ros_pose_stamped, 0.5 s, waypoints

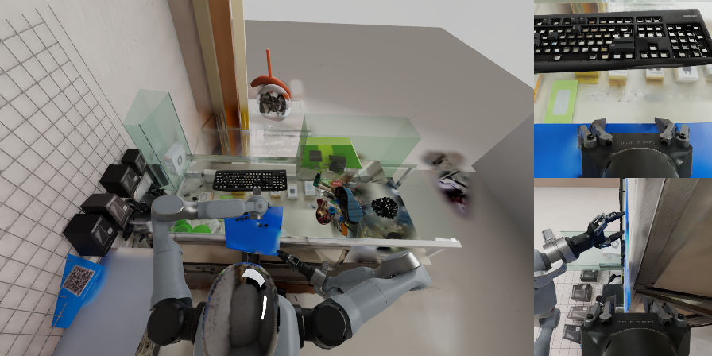R 316 -110 2, 53 85 0, 0 0 -100, 43. L 585 2 7, 54 0 -84, 0 -100 1, 80. Camera -48 -32 1054, 62 -1 -78, 2 -100 3
right_pose: {position: {x: 0.3159, y: -0.1102, z: 0.0016}, orientation: {x: -0.681, y: 0.194, z: -0.194, w: 0.679}}
right_gripper: {position: 0.0429}
left_pose: {position: {x: 0.5853, y: 0.0018, z: 0.0068}, orientation: {x: 0.960, y: 0.002, z: 0.279, w: 0.002}}
left_gripper: {position: 0.0800}

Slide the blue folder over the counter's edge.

right_pose: {position: {x: 0.3246, y: -0.0953, z: 0.0015}, orientation: {x: -0.680, y: 0.194, z: -0.194, w: 0.680}}
right_gripper: {position: 0.0359}
left_pose: {position: {x: 0.5955, y: 0.0027, z: 0.0271}, orientation: {x: 0.961, y: 0.002, z: 0.277, w: 0.000}}
left_gripper: {position: 0.0803}
